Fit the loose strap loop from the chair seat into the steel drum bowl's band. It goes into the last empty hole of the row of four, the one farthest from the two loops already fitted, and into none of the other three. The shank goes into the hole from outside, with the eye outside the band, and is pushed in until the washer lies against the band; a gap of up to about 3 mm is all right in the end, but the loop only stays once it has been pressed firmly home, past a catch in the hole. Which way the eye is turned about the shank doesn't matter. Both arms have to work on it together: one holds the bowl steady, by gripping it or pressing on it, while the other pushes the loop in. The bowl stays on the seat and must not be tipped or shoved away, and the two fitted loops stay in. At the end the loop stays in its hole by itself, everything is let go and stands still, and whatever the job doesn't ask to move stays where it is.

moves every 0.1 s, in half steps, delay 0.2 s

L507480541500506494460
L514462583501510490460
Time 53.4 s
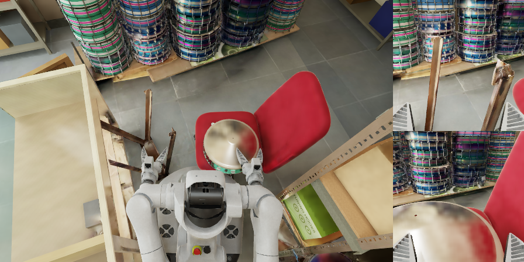C562 R582803386502537593600498498119e559751226 L448805386499538593600500501118e465756228

L519440610505512486460e426654605
L521434614505514486460e415650634
L521436612505516490465
L523432612507516489487
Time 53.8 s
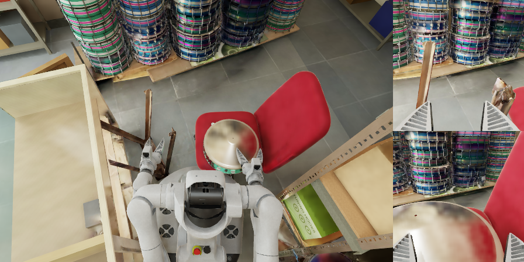C562 R582803386502537593600498498119e559751226 L450800400508539592600492495056e458773240

L530438607505514488500
L536446601503514488500
L553456590503516488500
L562466581503518490500
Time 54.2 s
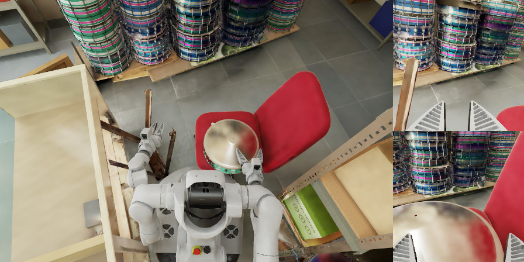C562 R582803386502537593600498498119e559751226 L455789423521536591597483484031e446794275

L581480567501520490500
L590488557499518492500
L598496550497518492500
L599500548497518492500e480492571
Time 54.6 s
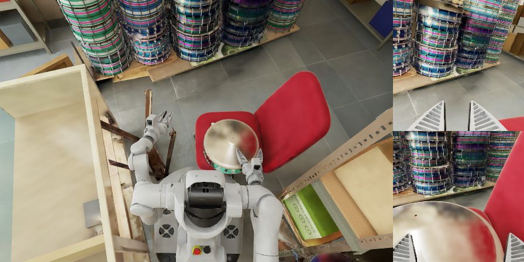C562 R582803386502537593600498498119e559751226 L471785437535534587593477471031e442798297

L597504546492518493500e472488572
L587508545492516495500
L579520536485514493500
L578530526477512488500
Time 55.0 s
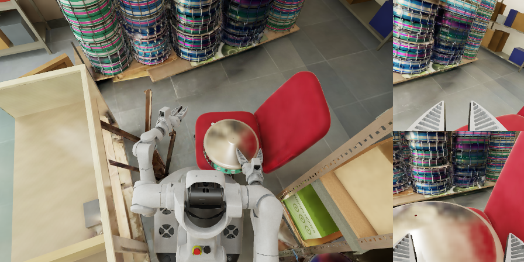C562 R582803386502537593600498498119e559751226 L492786445548535580587470461031e438796311

L563552519463508489500e457462587
L555562512455504490500e461456591
L546580502443502487500e481454595
L542592495433498485500e500456596
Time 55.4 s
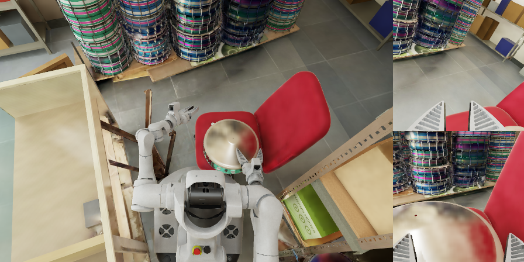C562 R582803386502537593600498498119e559751226 L507793447557545569581455462031e434791325

L541600489425498484500e490444598
L543602487421498484500e456418599
L531602490423496486500e446402598
L504594504433490491500
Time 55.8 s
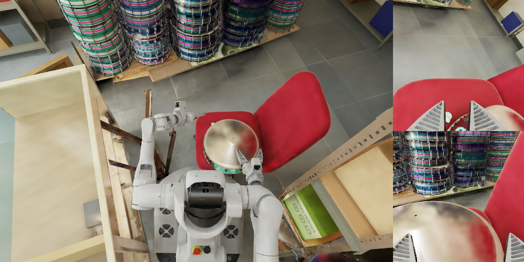C562 R582803386502537593600498498119e559751226 L521811442566563541573433485031e431782340

L503570510446492492500
L516556503455496490500
L518534499469498492500e519436562
L518516499479500492500e512440549
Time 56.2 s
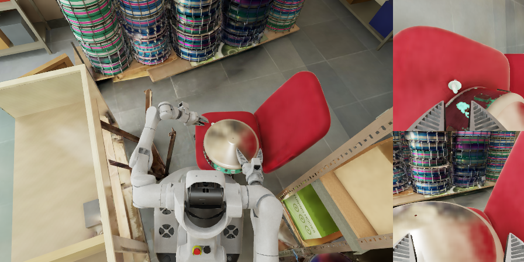C562 R582803386502537593600498498119e559751226 L523829441569571515568430519031e429767356

L495504516490496497500
L497494510
L506492500
L504496500
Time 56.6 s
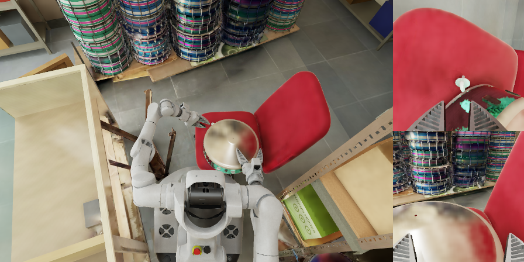C562 R582803386502537593600498498119e559751226 L525832441571570508566430526031e432759363

hold
hold
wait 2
L517514507502500500486
L531526512504500500486
